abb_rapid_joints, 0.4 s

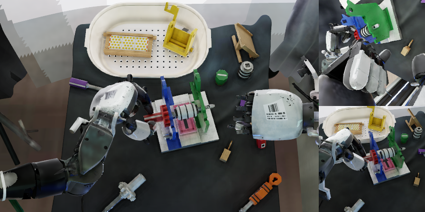R joints -29 -52 76 -84 67 -24, 408 -150 111, 3 17 -99, 5 -98 -17, 42, tips 13 107 81, 16 39 87, 20 76 14, 36 76 4, 53 77 -6. L joints 33 -61 40 -81 -52 93, 416 73 83, 24 -91 -34, 95 29 -10, 17, tips 43 -92 60, 38 -47 63, 22 -65 6, 36 -66 -10, 51 -64 -22. Camera 148 15 843, 36 5 -93, 8 -100 -2
T_ROB_R: MoveAbsJ [-28.7,-51.5,75.6,-83.8,67.1,-24.1], vmax, fine, tool0;
T_ROB_R: g_MoveTo 42.1;
T_ROB_R: Set_thumb [13.3,107.1,81.3];
T_ROB_R: Set_index [15.8,39.1,86.8];
T_ROB_R: Set_middle [20.0,76.1,13.7];
T_ROB_R: Set_ring [35.9,76.3,4.1];
T_ROB_R: Set_little [52.8,76.7,-5.9];
T_ROB_L: MoveAbsJ [33.1,-60.7,40.1,-81.2,-51.8,93.5], vmax, fine, tool0;
T_ROB_L: g_MoveTo 17.3;
T_ROB_L: Set_thumb [42.9,-91.5,59.8];
T_ROB_L: Set_index [37.9,-47.3,62.6];
T_ROB_L: Set_middle [22.1,-65.3,5.9];
T_ROB_L: Set_ring [36.0,-66.0,-10.0];
T_ROB_L: Set_little [51.0,-64.3,-22.3];

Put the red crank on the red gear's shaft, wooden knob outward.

T_ROB_R: MoveAbsJ [-32.1,-55.7,83.5,-95.7,79.8,-35.0], vmax, fine, tool0;
T_ROB_R: g_MoveTo 38.5;
T_ROB_R: Set_thumb [13.3,107.3,81.3];
T_ROB_L: g_MoveTo 0.0;
T_ROB_L: Set_thumb [43.0,-91.7,59.8];
